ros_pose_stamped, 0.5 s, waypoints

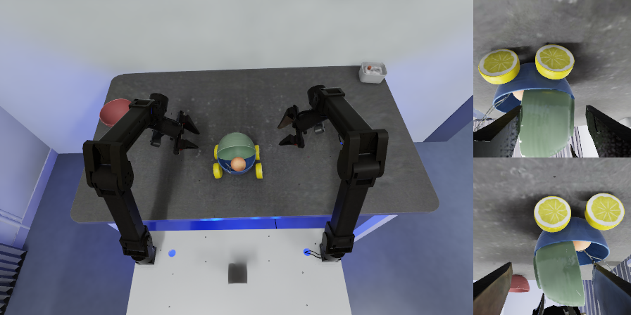R 383 -163 149, 2 67 -75, -100 3 0, 69. L 379 145 137, 5 -67 -74, 100 -2 9, 55. Camera -163 -17 920, 51 2 -86, -1 -100 -2
right_pose: {position: {x: 0.3829, y: -0.1628, z: 0.1488}, orientation: {x: -0.651, y: 0.670, z: 0.249, w: 0.255}}
right_gripper: {position: 0.0688}
left_pose: {position: {x: 0.3788, y: 0.1450, z: 0.1367}, orientation: {x: 0.677, y: 0.642, z: -0.227, w: 0.281}}
left_gripper: {position: 0.0549}

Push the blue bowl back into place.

right_pose: {position: {x: 0.3828, y: -0.1628, z: 0.1487}, orientation: {x: -0.651, y: 0.670, z: 0.249, w: 0.255}}
right_gripper: {position: 0.0693}
left_pose: {position: {x: 0.3494, y: 0.1095, z: 0.0822}, orientation: {x: 0.658, y: 0.655, z: -0.256, w: 0.267}}
left_gripper: {position: 0.0054}
